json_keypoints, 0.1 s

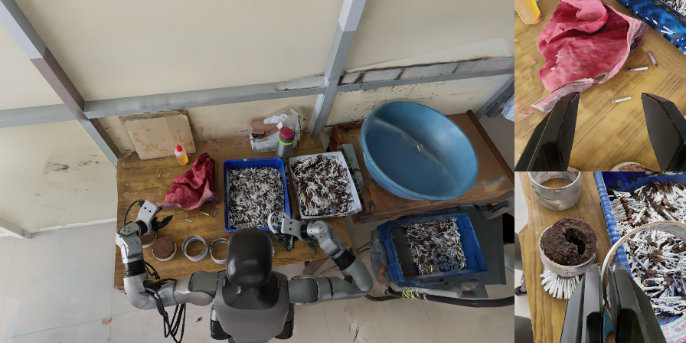R 208 -78 129, 11 78 -62, 99 -8 8, 4. L 250 325 143, 68 -45 -57, -54 -84 1, 47. Camera -121 1 1166, 48 1 -88, 5 -100 2
{"right": {"points": [194.8, -171.2, 203.6, 196.5, -77.1, 128.2, 220.2, -79.0, 130.1]}, "left": {"points": [168.0, 378.8, 211.9, 232.0, 296.8, 143.3, 268.2, 353.1, 142.6]}}

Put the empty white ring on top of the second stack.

{"right": {"points": [191.4, -132.2, 197.0, 181.2, -37.3, 123.7, 201.2, -36.5, 124.7]}, "left": {"points": [168.0, 378.7, 211.6, 231.9, 296.4, 143.2, 268.4, 353.0, 142.4]}}
